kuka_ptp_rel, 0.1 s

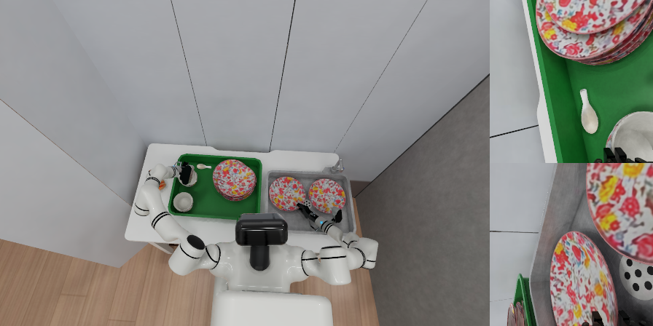R joints 13 88 -157 -42 25 -50 115, 344 -232 33, 66 60 -45, -33 -30 -90, 22. L joints -46 -63 166 45 22 32 -33, 493 391 124, 50 -22 -84, -81 21 -54, 5. Camera -120 48 1435, 46 3 -89, 6 -100 0

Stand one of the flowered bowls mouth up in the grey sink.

R: PTP_REL {A1 -1.31, A2 -1.82, A3 0.33, A4 -2.54, A5 -0.27, A6 0.09, A7 -0.41}
R: GRIP(23.3)
L: PTP_REL {A1 0.43, A2 -0.05, A3 -1.07, A4 0.07, A5 1.30, A6 0.15, A7 -0.45}
L: GRIP(0.0)
